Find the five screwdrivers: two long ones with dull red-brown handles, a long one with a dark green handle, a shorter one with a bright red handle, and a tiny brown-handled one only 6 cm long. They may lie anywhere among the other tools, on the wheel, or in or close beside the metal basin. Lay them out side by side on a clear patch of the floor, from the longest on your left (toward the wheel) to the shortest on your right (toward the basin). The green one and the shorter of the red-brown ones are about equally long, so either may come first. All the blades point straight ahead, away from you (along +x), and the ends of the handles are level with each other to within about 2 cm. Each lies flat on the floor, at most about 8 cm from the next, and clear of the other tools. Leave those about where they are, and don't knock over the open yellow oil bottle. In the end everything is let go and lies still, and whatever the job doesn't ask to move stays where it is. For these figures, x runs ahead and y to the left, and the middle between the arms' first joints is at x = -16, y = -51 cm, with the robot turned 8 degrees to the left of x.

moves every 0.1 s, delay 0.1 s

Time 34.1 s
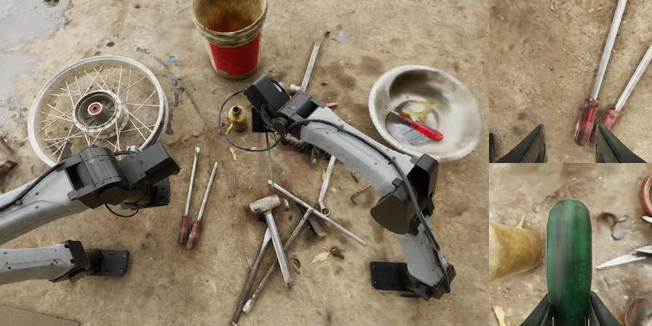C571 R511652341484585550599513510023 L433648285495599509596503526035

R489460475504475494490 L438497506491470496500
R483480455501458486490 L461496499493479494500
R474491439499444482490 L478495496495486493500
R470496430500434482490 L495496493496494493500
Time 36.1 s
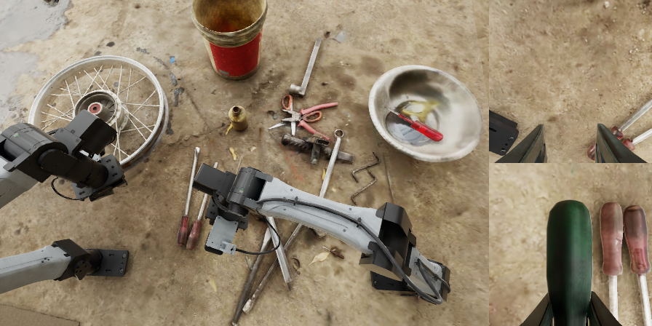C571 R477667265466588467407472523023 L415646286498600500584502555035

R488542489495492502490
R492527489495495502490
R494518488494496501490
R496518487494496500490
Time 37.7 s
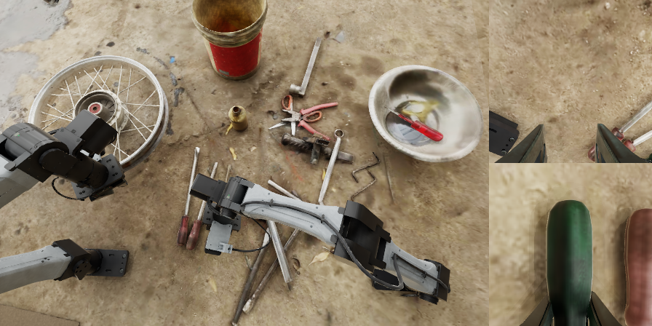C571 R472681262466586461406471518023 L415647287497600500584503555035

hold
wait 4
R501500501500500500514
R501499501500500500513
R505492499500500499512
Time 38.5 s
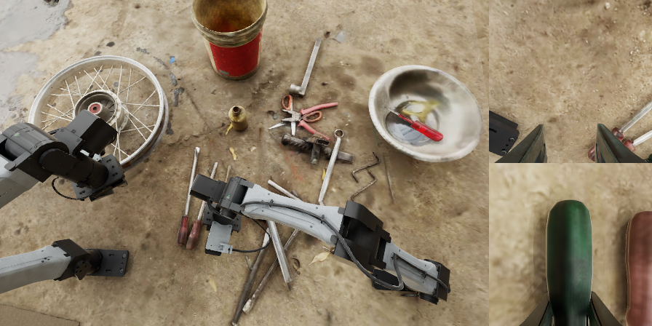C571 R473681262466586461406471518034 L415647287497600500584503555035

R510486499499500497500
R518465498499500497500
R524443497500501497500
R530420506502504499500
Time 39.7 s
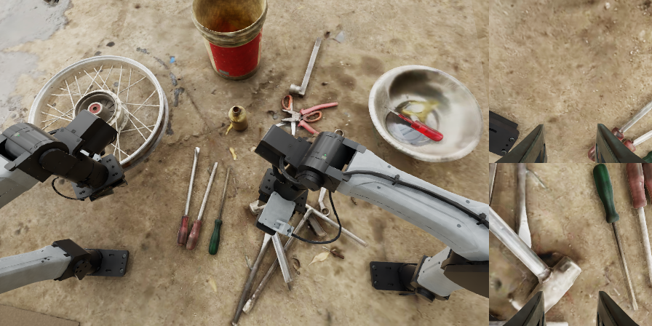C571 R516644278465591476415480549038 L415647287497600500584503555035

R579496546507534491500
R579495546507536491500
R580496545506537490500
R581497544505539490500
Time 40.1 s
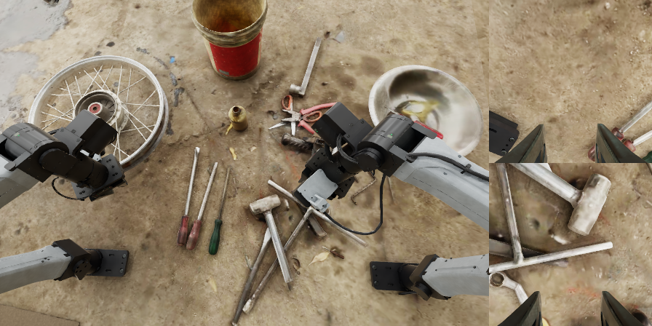C571 R542643291468594491436486576040 L415647287497600500584503555035

R582498543503540489500
R584498540501541488505
R585498538499541488505
R586498535498541488505
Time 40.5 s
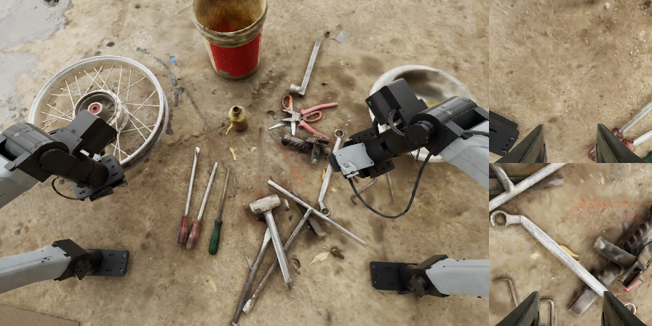C571 R568643305475597503471490595045 L415647287497600500584503555035

R586497535497541488500
R584497537496540489500
R584500538494539489500
R584505536492538489500
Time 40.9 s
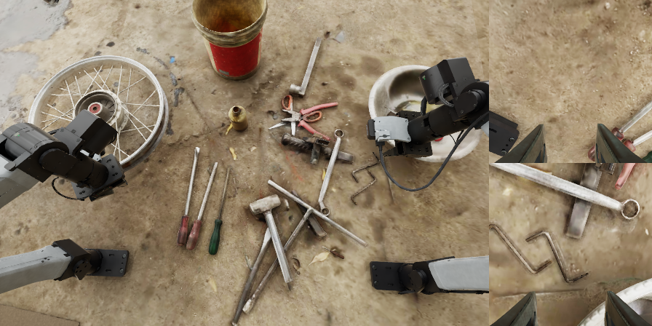C571 R595642317485599508512494599046 L415647287497600500584503555035

R584507535492537490500
R583516533491534491505
R583524531491533492505
R573526525491527493500
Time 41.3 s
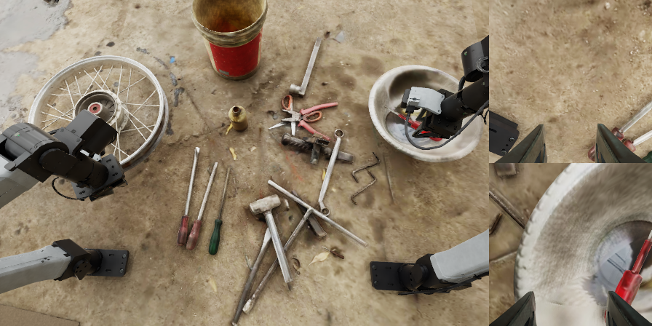C571 R621646329493600505546499589051 L415647287497600500584503555035

R563524520491523493500
R544514514494516494500
R531506509496512495500
R517502501497507496500
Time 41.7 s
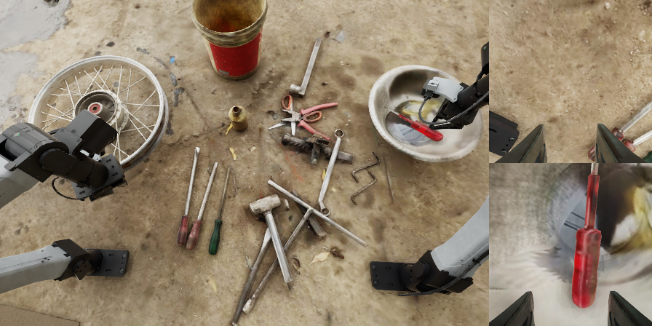C571 R637652336497600500562502578051 L415647287497600500584503555035

R512500498497505496500
R509501496497504497500
R509502497497503497500
R508503497497503497500
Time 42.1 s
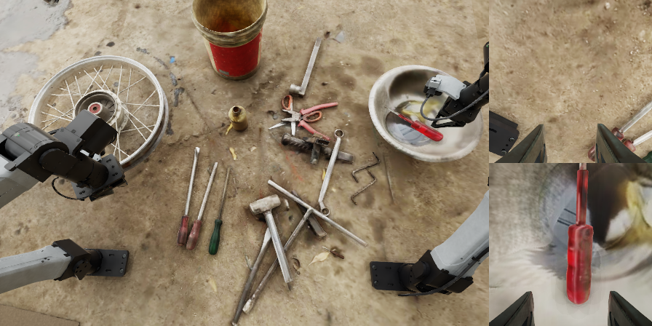C571 R637651336497600500563502577051 L415647287497600500584503555035

R508504497498503497500
R507503498498503497500
R506502498499502498500
R504502499
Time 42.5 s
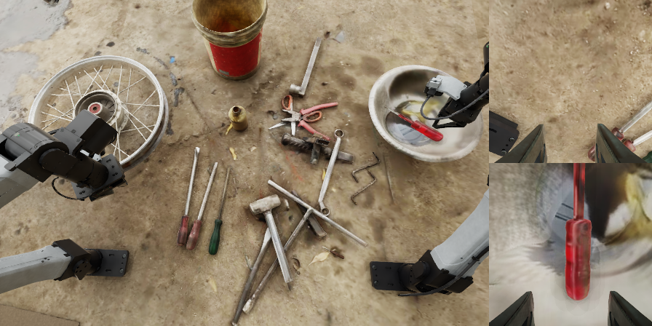C571 R639652336499600498565502576051 L415647287497600500584503555035

hold
hold
hold
hold
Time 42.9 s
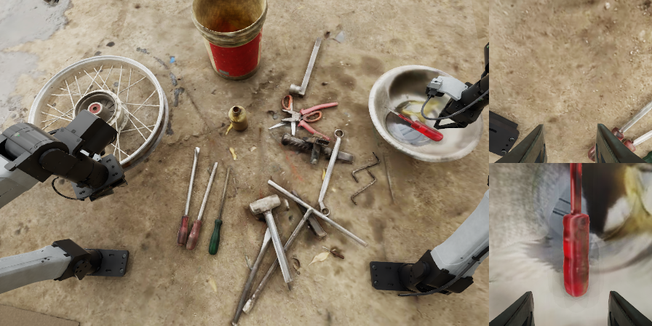C571 R639652336500600498566502575051 L415647287497600500584503555035

R500504504
R501508507501500500500
R502516510502500500500
R503521513503500499500
R502526511503500499500
R502529509
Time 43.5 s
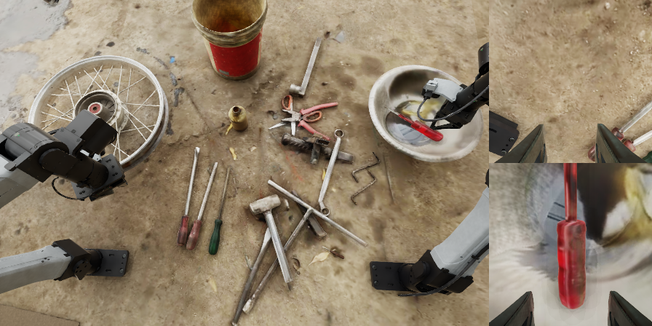C571 R640658337500600498566502575051 L415647287497600500584503555035

R501530506
R501528506503500499500
R501523505503500499500
R501518506503500499500
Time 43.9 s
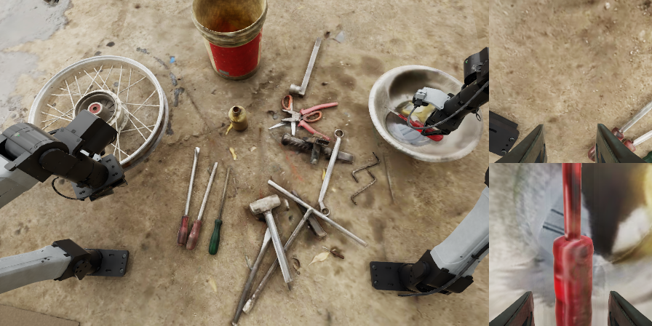C571 R640668336499600496566504575051 L415647287497600500584503555035

R501512506503499499500
R500509504
R500507502
R500504501
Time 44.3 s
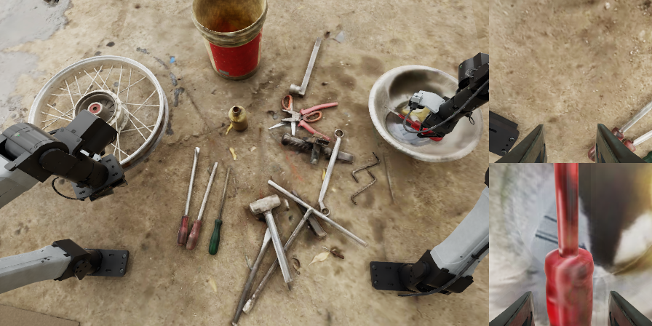C571 R640671337500600497566502575051 L415647287497600500584503555035

R500502502
R500501502
hold
hold
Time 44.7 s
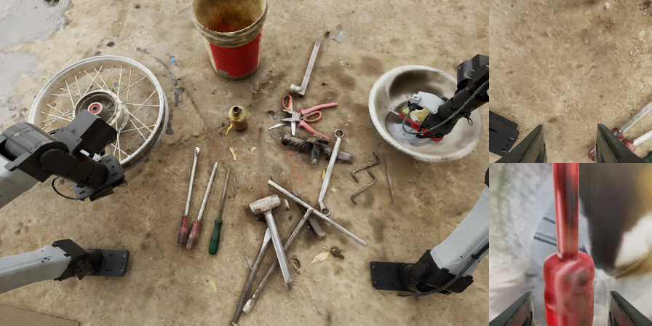C571 R640671337500600497566502575051 L415647287497600500584503555035

hold
hold
R500498501
R500497501
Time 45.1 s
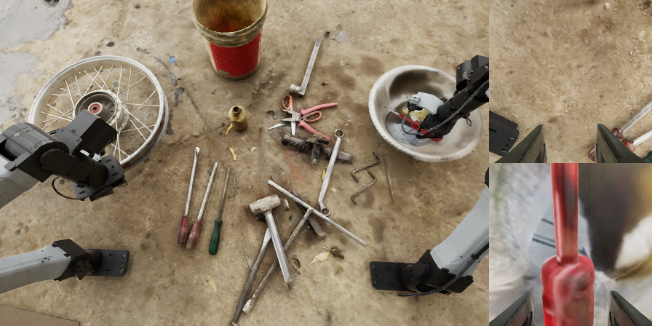C571 R640672337500600498566502575051 L415647287497600500584503555035

R500497500
R500497500
R500497500500500501460
R500497500500500500460
R500497500500500500467
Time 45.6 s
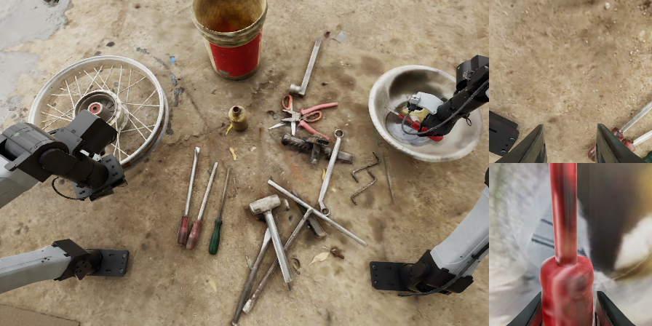C571 R640672337500600498566502575027 L415647287497600500584503555035

R499498501500500500474
R499490496498500501474
R498482491496500502474
R496460490496500502490
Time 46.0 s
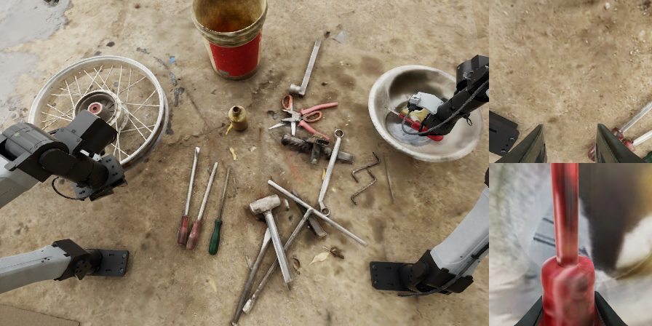C571 R640670336500600497566503575027 L415647287497600500584503555035

R494444490496501501490
R483432488499504501490
R472430484500508501490
R448445471500514501490
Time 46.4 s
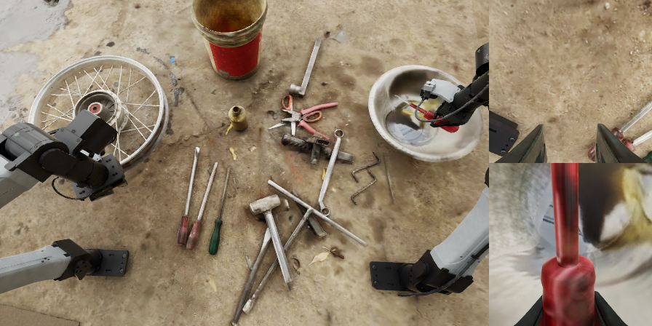C571 R638654336500600498567502574027 L415647287497600500584503555035

R431454467503518501490
R420469459504521501490
R419481459504523502490
R422492462505524502490
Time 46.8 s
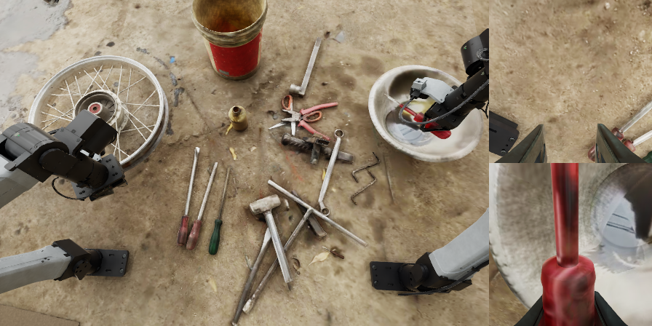C571 R614642322500600497575502566027 L415647287497600500584503555035

R424497465505524502490
R423498466505522502490
R423496466505521503490
R423495465505521503490
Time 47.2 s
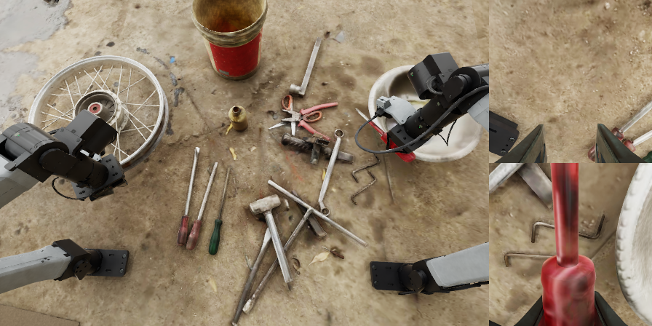C571 R588643308501600497583501555027 L415647287497600500584503555035

R423495463505520503490
R423496463505520503490
R424496462504520502490
R426497462504521502490
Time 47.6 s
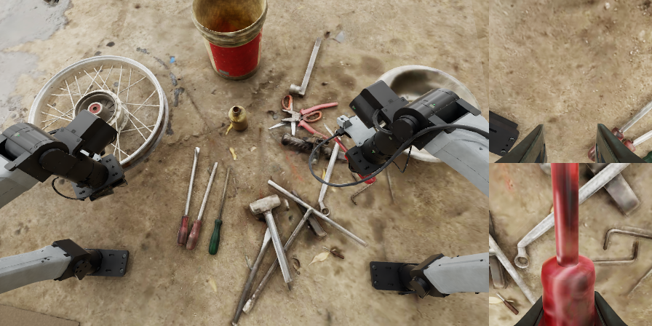C571 R562642294500600499588500548027 L415647287497600500584503555035

R426497463504522502490
R425498466503524501490
R426501466502525499490
R427502465502527499490
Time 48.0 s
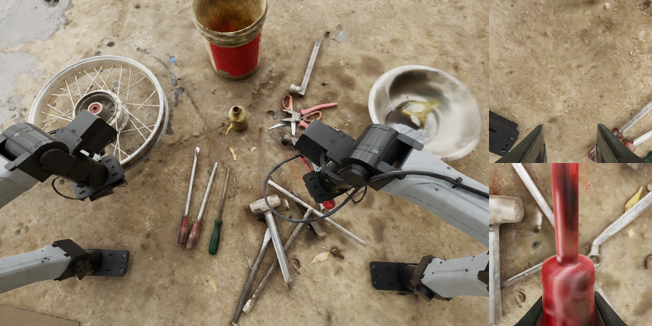C571 R536641280498600502593501536027 L415647287497600500584503555035

R428502464503529499490
R426508464504531502490
R423515466504532504490
R426535468503532505490
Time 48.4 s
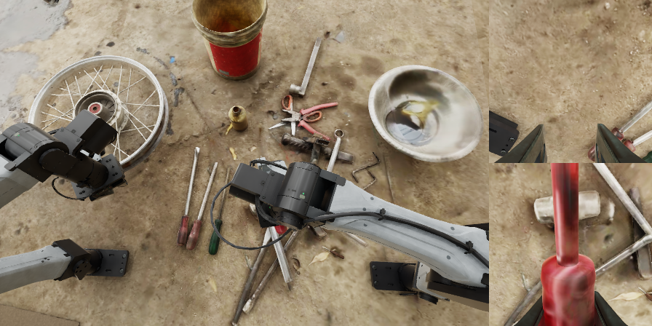C571 R509643266496600504599503516027 L415647287497600500584503555035

R428551471503532507490
R444563477503529504490
R452566484503525504490
R468559495503519502490
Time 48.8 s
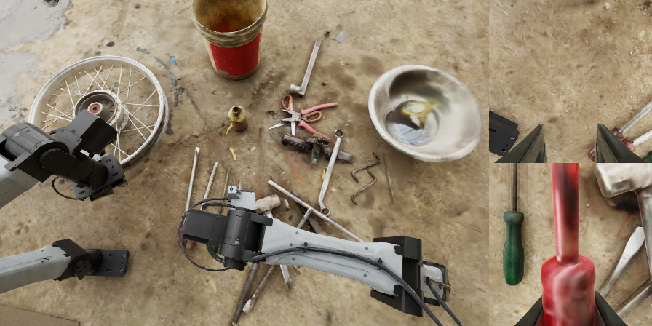C571 R491661255497600505600503493027 L415647287497600500584503555035

R479553502503513501490
R489541505503509499490
R497535505503506497490
R499527504503504496490
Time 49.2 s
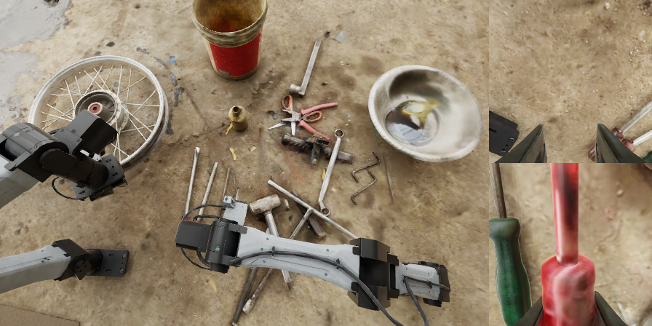C571 R487674254499600505599502484027 L415647287497600500584503555035

R499520504502503496490
R499517504503502497490
R498516504503502498490
R500512504503502498490
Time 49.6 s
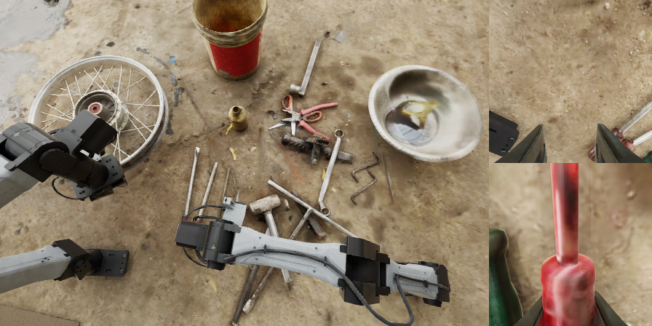C571 R487678254501600505599499483027 L415647287497600500584503555035

R500511504503502499490
R500511504503502499490
R500510504503502499490
R500509504503502499490
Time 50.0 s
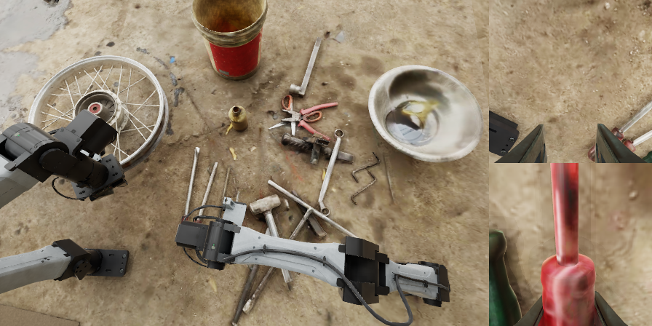C571 R487679254501600505599500483027 L415647287497600500584503555035

R500509503503502499490
R501509503502502498490
R501508501
R501505500
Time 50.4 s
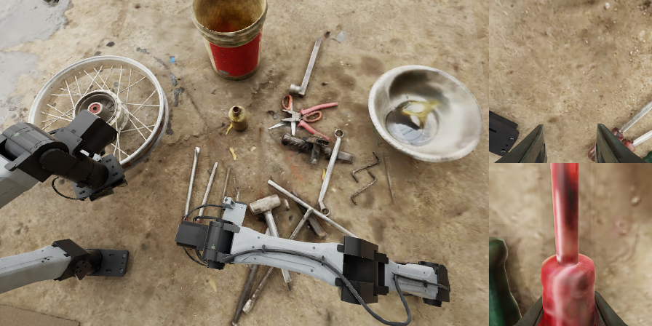C571 R487681255503600507598499481027 L415647287497600500584503555035

hold
R499497500
R499497500
R499497499
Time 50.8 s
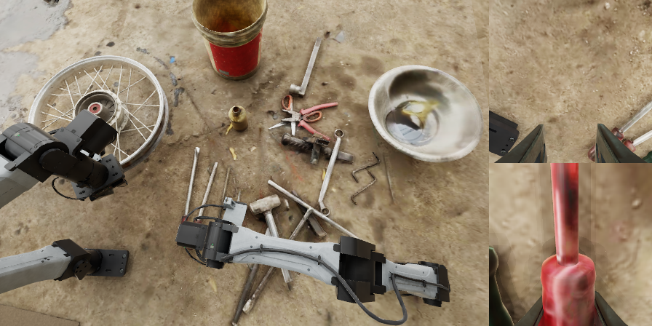C571 R487682256503600507598499481027 L415647287497600500584503555035

R500498499
R501499499
hold
hold
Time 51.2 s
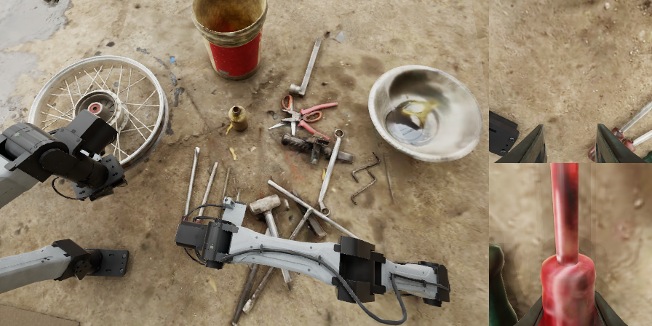C571 R487681256503600507598499481027 L415647287497600500584503555035

R501500499500499500514
R501500499500499500513
R502492499500499500512
R503484499
R503466500501499504500
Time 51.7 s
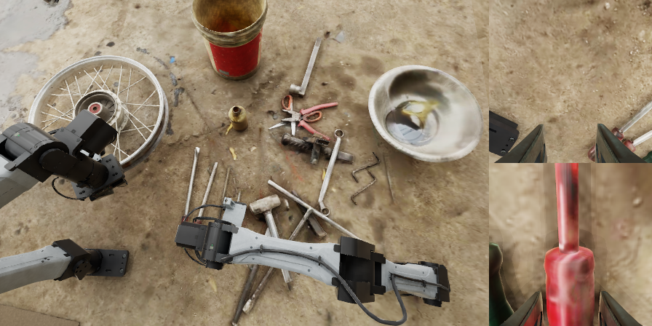C571 R487681255504600507598498481039 L415647287497600500584503555035

R500448500501499507500
R508445498501491508500
R518447497501484508500
R544461492500471505500
